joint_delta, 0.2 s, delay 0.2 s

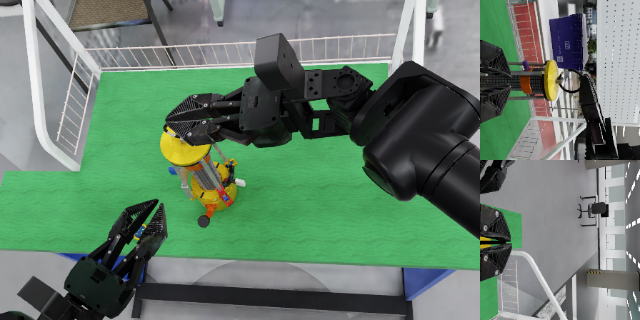R joints -64 -56 79 -103 -66 2 42, 449 20 312, 0 97 -23, 100 0 0, 5. L joints 13 60 -52 -142 25 1 43, 351 61 215, 90 -40 -14, -41 -91 0, 11. Camera 160 -200 874, 38 19 -91, 10 -98 -16

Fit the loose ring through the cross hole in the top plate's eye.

R611534489586473308546495
